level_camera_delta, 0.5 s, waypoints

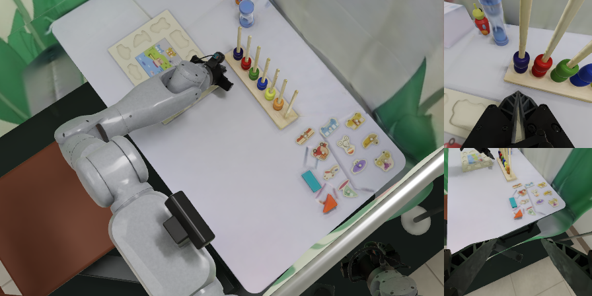R 343 1599 161, -14 82 55, 97 0 24, 78. L 2 1755 703, 39 78 49, 78 0 -63, 0. Camera 1780, 0 97 26, 100 0 0

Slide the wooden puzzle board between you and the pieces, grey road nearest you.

R500500500500500500501 L499516495499500501500
